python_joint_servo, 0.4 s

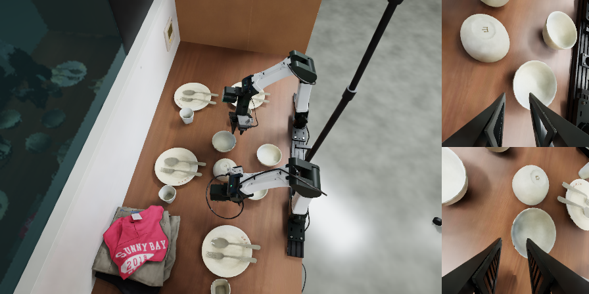R joints 8 97 60 -43 -32 -98, 305 -112 88, 7 55 -84, 93 26 25, 41. L joints 3 94 57 -61 31 76, 248 176 90, -7 -54 -84, -93 -26 25, 40. Camera 255 695 1252, 8 -52 -85, -99 -16 0
right.servo_j([0.141, 1.692, 1.045, -0.745, -0.554, -1.714])
right.gripper.move(0.041)
left.servo_j([0.049, 1.645, 1.001, -1.058, 0.545, 1.322])
left.gripper.move(0.040)

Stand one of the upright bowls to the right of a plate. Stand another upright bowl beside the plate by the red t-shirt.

right.servo_j([0.161, 1.734, 1.009, -0.650, -0.548, -1.690])
right.gripper.move(0.040)
left.servo_j([0.024, 1.672, 0.941, -0.953, 0.550, 1.292])
